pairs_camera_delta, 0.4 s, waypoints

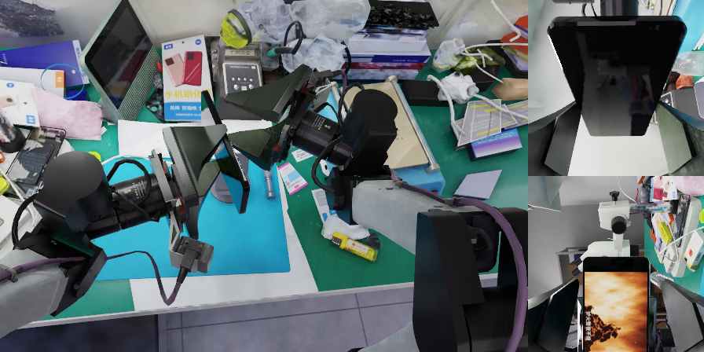R -42 -83 621, -89 -43 13, -12 51 85, 86. L -63 -31 584, 91 -28 30, -13 50 86, 78. Camera 725, 14 -48 -87

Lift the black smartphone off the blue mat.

R: position x=-1 y=-2 z=-5 rotation rx=+1.2 ry=+0.1 rz=+0.4 grip=+1 | L: position x=+0 y=-1 z=-2 rotation rx=+0.5 ry=+0.2 rz=-0.3 grip=-41
